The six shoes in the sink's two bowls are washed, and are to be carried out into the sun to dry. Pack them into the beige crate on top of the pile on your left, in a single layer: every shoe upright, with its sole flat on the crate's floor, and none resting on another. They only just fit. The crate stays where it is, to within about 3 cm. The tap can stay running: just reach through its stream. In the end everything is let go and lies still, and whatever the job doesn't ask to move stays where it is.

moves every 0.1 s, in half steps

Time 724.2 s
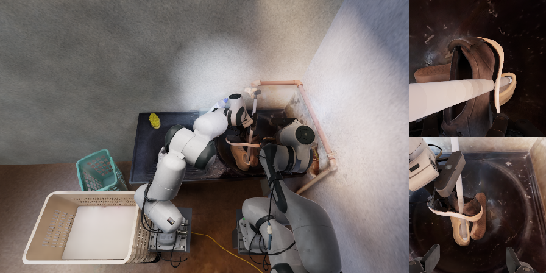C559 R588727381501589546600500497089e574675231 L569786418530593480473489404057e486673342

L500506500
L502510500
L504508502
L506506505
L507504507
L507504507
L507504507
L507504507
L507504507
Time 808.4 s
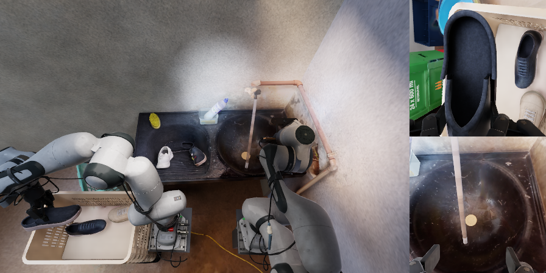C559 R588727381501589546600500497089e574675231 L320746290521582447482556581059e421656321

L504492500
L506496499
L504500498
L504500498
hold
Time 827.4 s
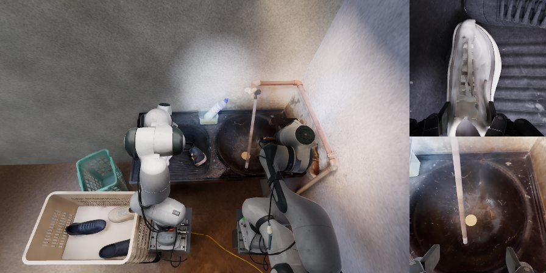C559 R588727381501589546600500497089e574675231 L430802401487591460599513497055e455660340

L508476485
L507476487
L507476489
L507482493
L505488494
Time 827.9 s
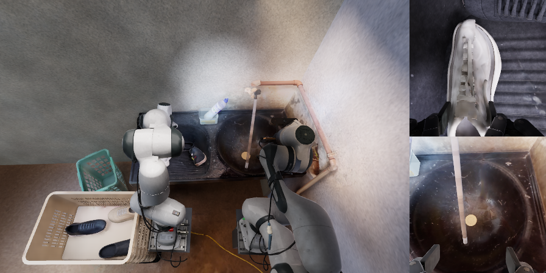C559 R588727381501589546600500497089e574675231 L431799399487591460599513497055e454659338

L500496498
hold
L498506502
L498506504
L500506504
L499506506
L499506506
L499506506
L499506506
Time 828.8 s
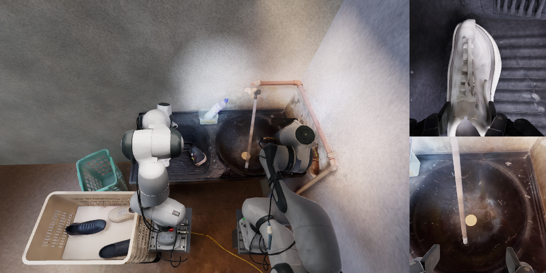C559 R588727381501589546600500497089e574675231 L431799398487591460599512497055e454658336

L499504506
L499504506
L499502508
L499500508
L499500508
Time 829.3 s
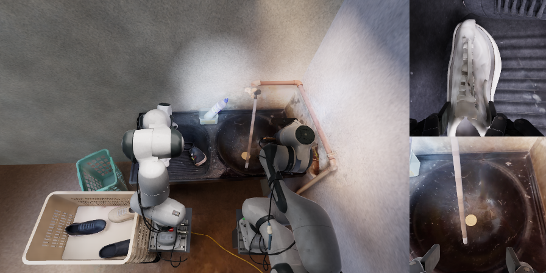C559 R588727381501589546600500497089e574675231 L431799399487591460599513497055e454659337

L500500504
hold
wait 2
L501480494502500498490
L499458490504500496490
L500424482509500495490
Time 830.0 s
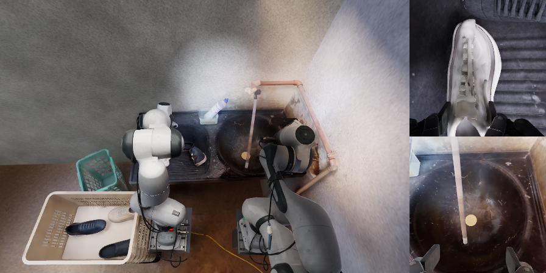C559 R588727381501589546600500497089e574675231 L431798400487591461599513497055e453658335

L499392470513500493490
L495360451519498492490
L495340435525496489490
L480330423531490489490
L467330416535486488490
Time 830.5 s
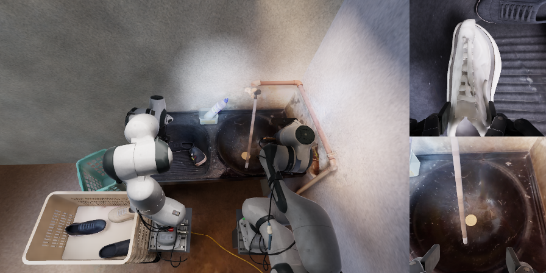C559 R588727381501589546600500497089e574675231 L427775398489595472599512500055e446650314

L437350415533474491490
L412370416531464495490
L390400420524456501490
L377420425520450504490
L373438426515448508490
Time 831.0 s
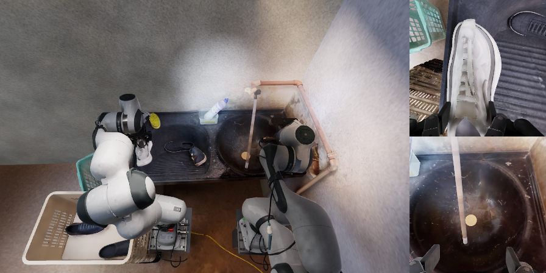C559 R588727381501589546600500497089e574675231 L406753386493599487596510527055e437649285

L373448426511446509490
L373454422509446509490
L374454418509444509490
L375454412509444511490
L375452406509444511490
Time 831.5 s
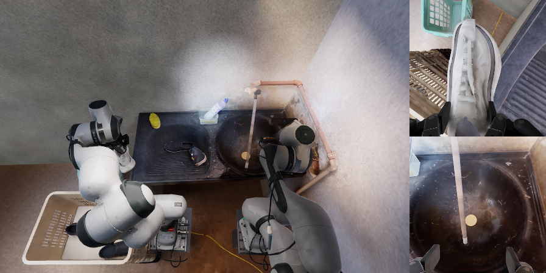C559 R588727381501589546600500497089e574675231 L379745372490599490579514560055e439651275

L380456399507446513490
L385460393507446513490
L391466388507446513490
L396470382507446513490
L402474377505448513490
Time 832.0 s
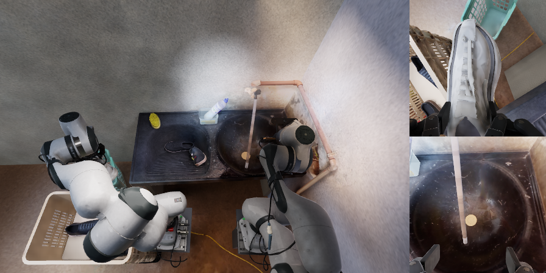C559 R588727381501589546600500497089e574675231 L356740351485598489551517584055e443652269

L407476374505448513490
L413482370505448513490
L418484367504450515490
L424490363504450515490
L426492363506452517490
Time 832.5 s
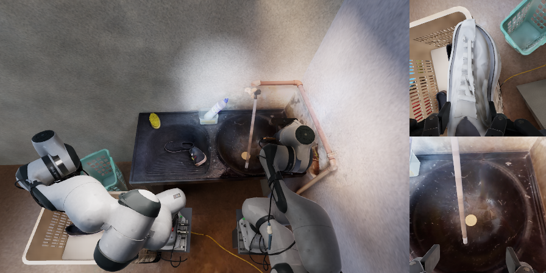C559 R588727381501589546600500497089e574675231 L340738323483597483518520596055e448653266

L434496362506452517490
L440500361504454519490
L451502370502458516490
L460504379502462516490
L470504400503468514490
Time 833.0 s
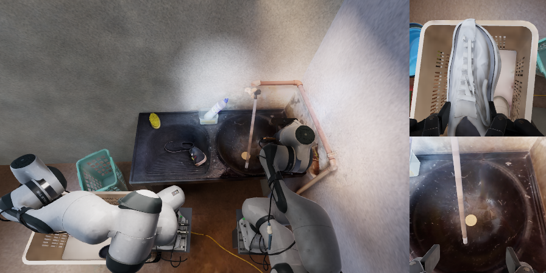C559 R588727381501589546600500497089e574675231 L331739298481596478489520597055e452653265

L475506417503472512490
L480506440503480510490
L485506456501486508490
L486504478501492508490
L488502495501498506490
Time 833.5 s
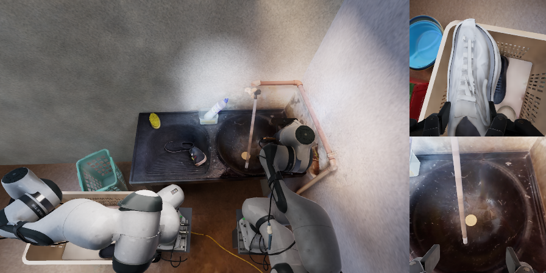C559 R588727381501589546600500497089e574675231 L329740283481595475473519594055e454654265

L489502505
L491502509
L491502509
L491502507
L493504507
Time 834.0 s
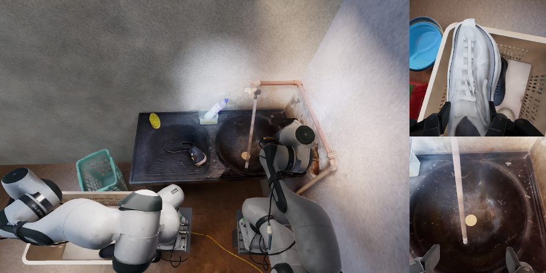C559 R588727381501589546600500497089e574675231 L328740284479595475473519595055e454654265

L498504504
L500504502
hold
hold
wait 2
L502526500498500500490
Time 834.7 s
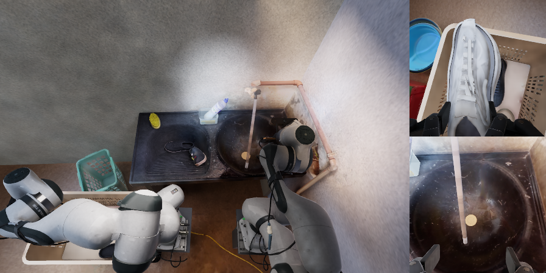C559 R588727381501589546600500497089e574675231 L327740284478595476474518595055e454653266

L502556500494500499490
L502604500490500499490
L504642500486498499490
L504668498484498496490
L502680498482498496490
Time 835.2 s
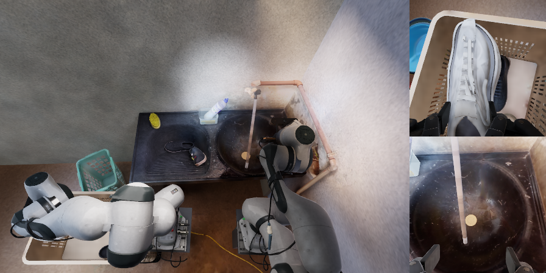C559 R588727381501589546600500497089e574675231 L328757284477593472474521594055e450652270

L499674492482498496490
L494664485482498496490
L487646470488498499490
L481634456492498501490
L478616443498496502490
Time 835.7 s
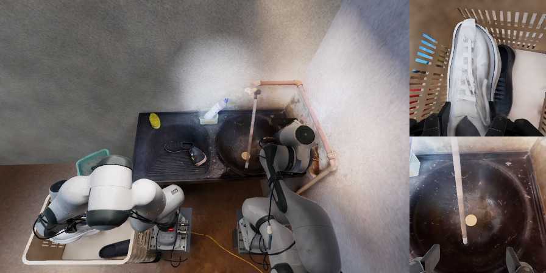C559 R588727381501589546600500497089e574675231 L329787284477592469475526593055e430649292

L479606433502494502490
L479592431504496500490
L483582432504498500490
L484574438506500501490
L484568444506500503490
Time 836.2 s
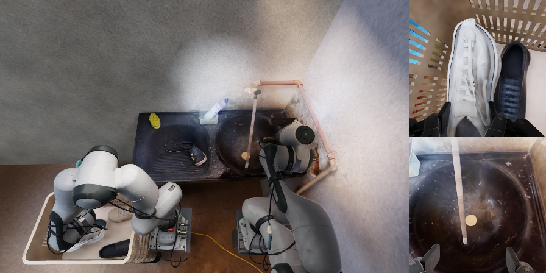C559 R588727381501589546600500497089e574675231 L327805274476593472472520594055e411657307

L481566454
L478566461502500500490
L475570471
L470572477
L470570477
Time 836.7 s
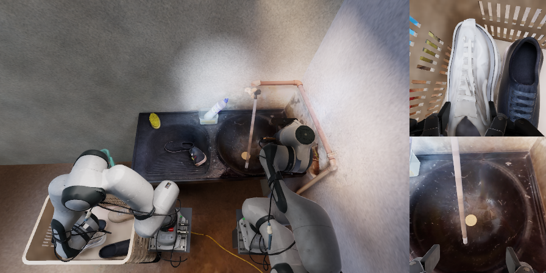C559 R588727381501589546600500497089e574675231 L325816270475594475472518594055e399665307

L470568475
L475558473
L477550473
L482534478
L486520482
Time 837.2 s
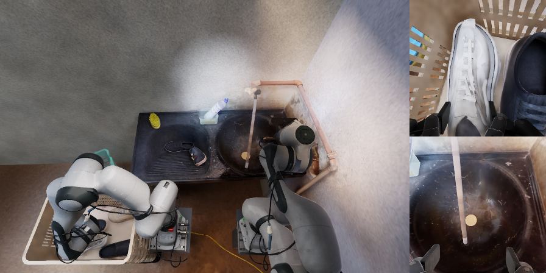C559 R588727381501589546600500497089e574675231 L323825268475593475473518594055e391672308

L490510485
L491504487
L493502487
L495502487
L499502492
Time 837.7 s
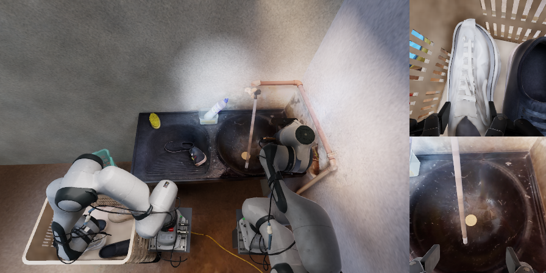C559 R588727381501589546600500497089e574675231 L321826267475593474472518594055e390673308

L501502494
hold
hold
hold
hold
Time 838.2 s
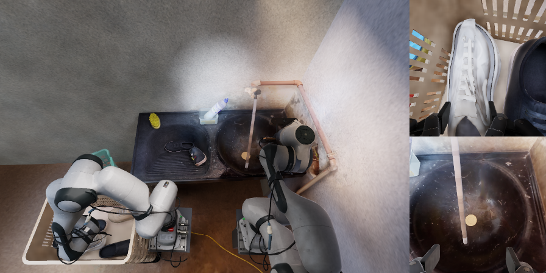C559 R588727381501589546600500497089e574675231 L321826266475593474472519594055e390674307

L502500500500500500532
L502500500500500500532
L502500500500500500532
L502498502500500500524
L502498502500500500515
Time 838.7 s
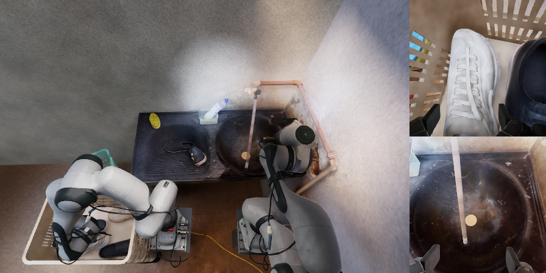C559 R588727381501589546600500497089e574675231 L321826266475593474472519594084e390673307

L504498502500500500506
L511472509
L514444516502500498500
L518392524505500494500
L527348531507500491500
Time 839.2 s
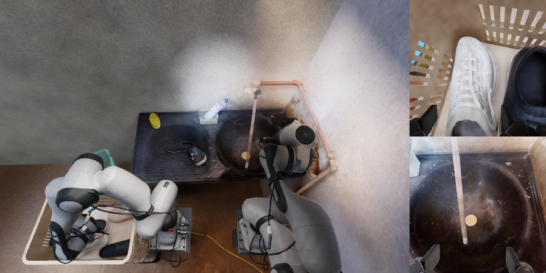C559 R588727381501589546600500497089e574675231 L319822267475593474472519594087e392671307

L526312535513500487500
L528290541520500486500
L549288549522502484500
L567294553522502486500
L595318570517504488500
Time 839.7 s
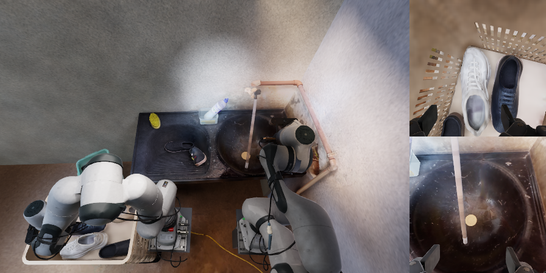C559 R588727381501589546600500497089e574675231 L321783272483597481473514595087e425651294

L615342589517506490500
L624384622517514490500
L621414650517520492500
L608450674519528490500
L595476687519532490500
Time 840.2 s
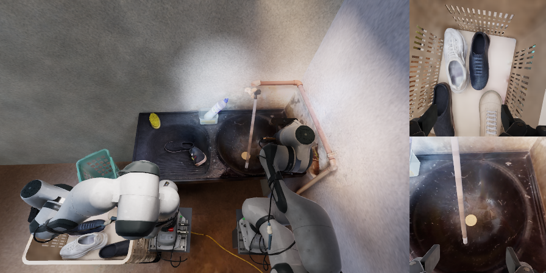C559 R588727381501589546600500497089e574675231 L336762293487599491482506598087e453648286

L589496686520534486500
L587506682518536484500
L590512676518536482500
L595512671516536482500
L603512664514536481500
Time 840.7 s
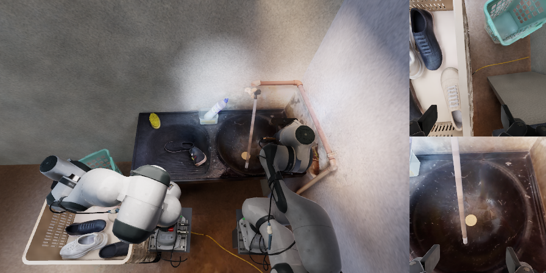C559 R588727381501589546600500497089e574675231 L353761332497600507508493599087e456649283

L610512658512538479500
L621514652508538477500
L626516644506538477500
L628520636505538476500
L631524632501538474500
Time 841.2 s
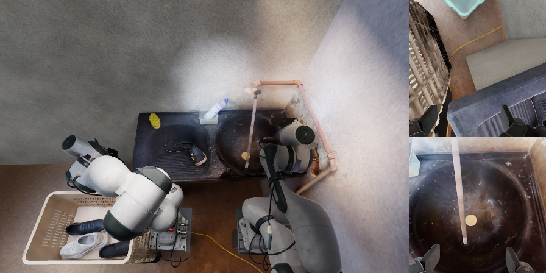C559 R588727381501589546600500497089e574675231 L377762361513598513531483594087e453648284

L636526625499538474500
L636528621495540473500
L641530615493540473500
L643532610489540475500
L650534600486538476500
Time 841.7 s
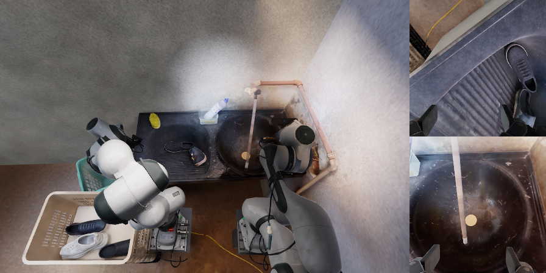C559 R588727381501589546600500497089e574675231 L403765382530595508550477584087e448647291

L653536595484538476500
L660538585482538478500
L661540577482538478500
L664544568480536480500
L666546562478536482500
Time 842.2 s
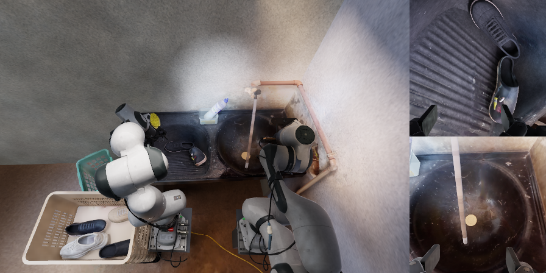C559 R588727381501589546600500497089e574675231 L439770398543590490568475569087e445648308

L665560552476534479500
L664572547474532479500
L642598541472524475500
L621618537471518473500
L585624533473510473500
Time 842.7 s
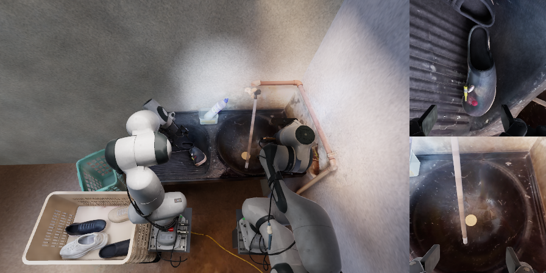C559 R588727381501589546600500497089e574675231 L469782404552580471576472558087e444655329

L561622529474506475500
L538602524478502480500
L526580521481500486500
L512552515487500491500
L505530511490500495500
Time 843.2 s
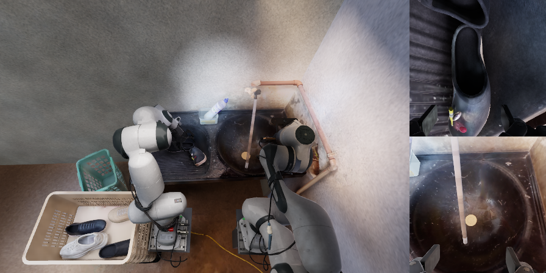C559 R588727381501589546600500497089e574675231 L477797408560571462574469559087e441665347

L497514506494500499500
L496508502
L494508497
L495510493
L495512493
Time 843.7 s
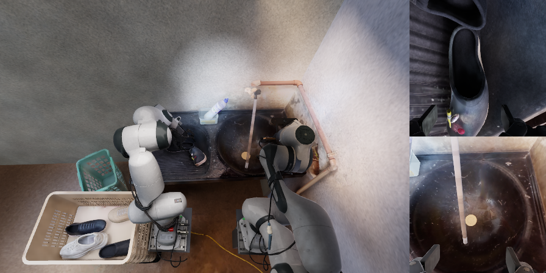C559 R588727381501589546600500497089e574675231 L477797408560570462574469559087e441667348

L494512495
L494508497
L494504499
L496502502
hold
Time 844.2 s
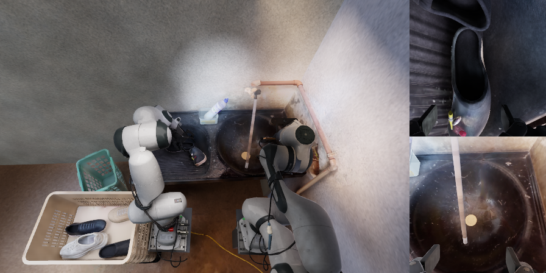C559 R588727381501589546600500497089e574675231 L477799408560570461574470560087e440667349

hold
hold
hold
hold
hold
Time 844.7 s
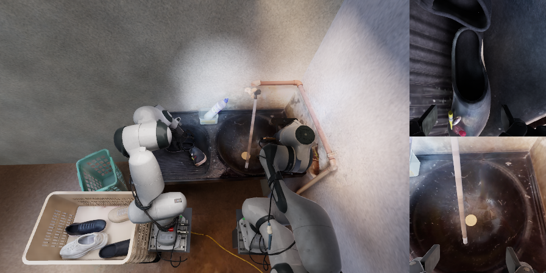C559 R588727381501589546600500497089e574675231 L477799408560570461574471560087e441667349

hold
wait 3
L509510495500500504500
L519522488501502508500
L530534483501502510500
L534544479503502510500
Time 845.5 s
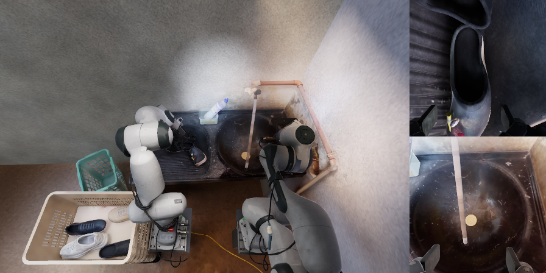C559 R588727381501589546600500497089e574675231 L479800407557571459576473559087e442668350

L535552474503500508500
L531554471503500506500
L529550473
L529546477
L526538481504496500500
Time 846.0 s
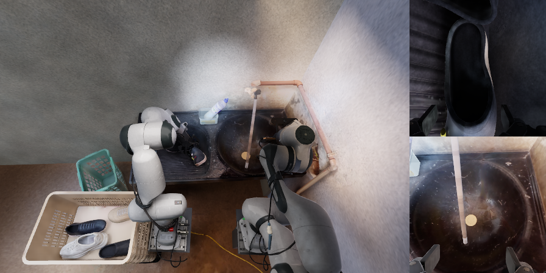C559 R588727381501589546600500497089e574675231 L484808403554573457578476558087e445669352

L526532485504494498500
L519522490504494498500
L517514496506494499500
L512508499506494499500
L512504501506494497500
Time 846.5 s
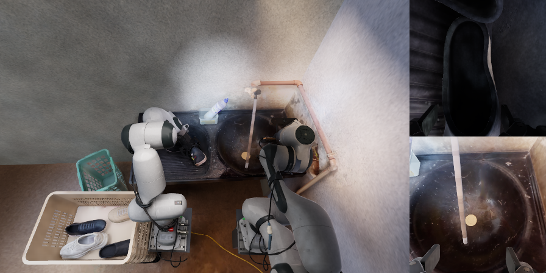C559 R588727381501589546600500497089e574675231 L486811401553573457578477558087e445670353

L512504499506494497500
L512504499506494497500
L510502497504496496500
L504498496
L500496498
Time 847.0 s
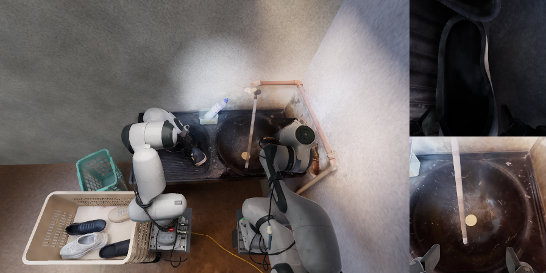C559 R588727381501589546600500497089e574675231 L488813401555573459577476559087e445670353

L496494500
L496492500
L498492500
L500494500
hold
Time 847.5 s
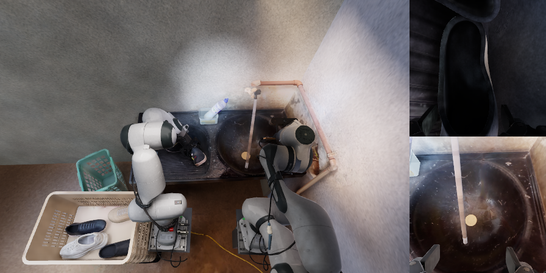C559 R588727381501589546600500497089e574675231 L487812401555573460577474559087e445670352

hold
hold
hold
hold
L500502498500500502460
L500502498500500502460
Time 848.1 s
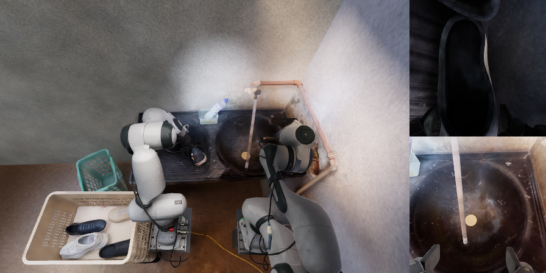C559 R588727381501589546600500497089e574675231 L487812401555573460577474559084e445670352

L500502498500500502460
L502502500500500500460
L504504498498500500460
L506508497498500500460
L506508497498500500460
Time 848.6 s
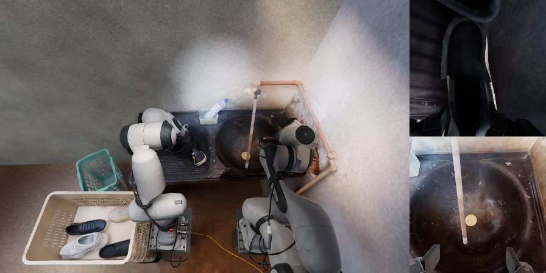C559 R588727381501589546600500497089e574675231 L486811401555574461576474559056e445669351

L508508497498500500460
L503496494
L499484492
L495472491
L491460489
L487450489
L483442488
L483448492
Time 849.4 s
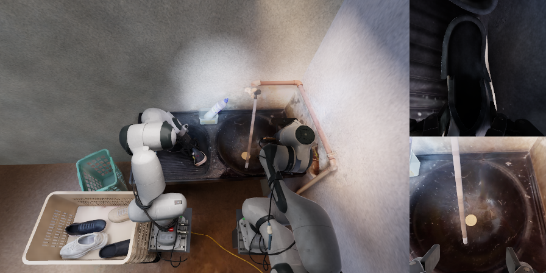C559 R588727381501589546600500497089e574675231 L487808400555573460577474559056e445668350

L480458496
L480468496
L480474498
L482476498
L482476500
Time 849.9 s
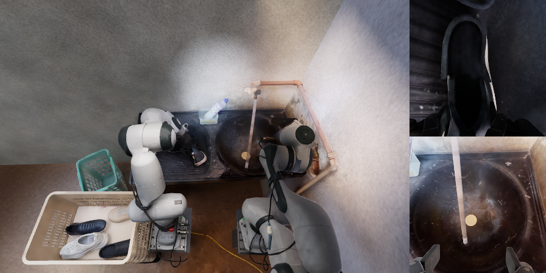C559 R588727381501589546600500497089e574675231 L486806400555573460577474558056e445666348

L484478500
L488482501
L492490499
L496498498
L498504496
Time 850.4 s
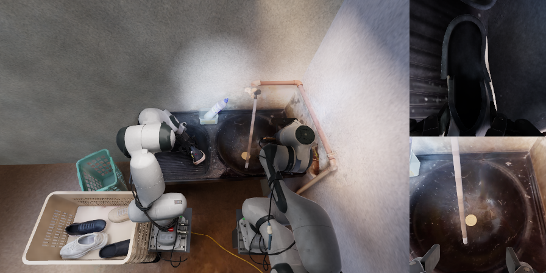C559 R588727381501589546600500497089e574675231 L484803400556573461576474560056e445664346

L498506496
L500506498
L502504500
L502504502
L502504504
L502504504
L502504504
L502504504
L492482501
L484462498502500502490
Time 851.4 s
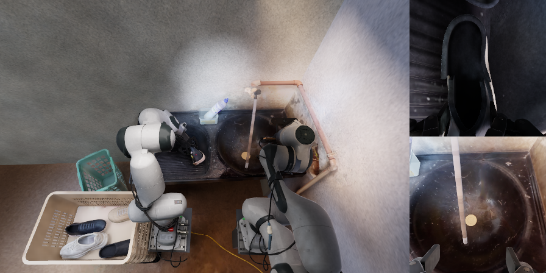C559 R588727381501589546600500497089e574675231 L484803399555573460576475559056e445664345

L468428495
L455396489504500502490
L440366482506498505490
L428346474507498507490
L419338467507494509490
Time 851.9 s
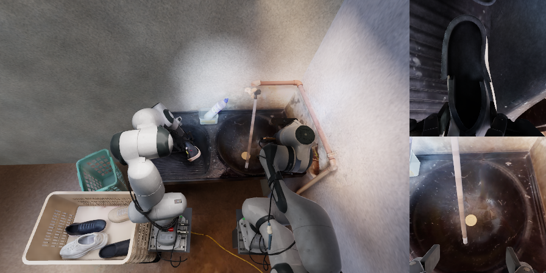C559 R588727381501589546600500497089e574675231 L475785399553575461577476558056e444657334

L413336465509492509490
L399348469511486509490
L386360472513482507490
L372378476515478508490
L364392478515474508490
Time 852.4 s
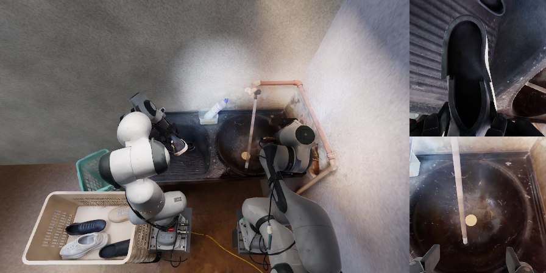C559 R588727381501589546600500497089e574675231 L454759397551581472573476564056e445649313

L360406475515470508490
L358414473515470508490
L357422467515468510490
L357426461513468509490
L356430453513468511490
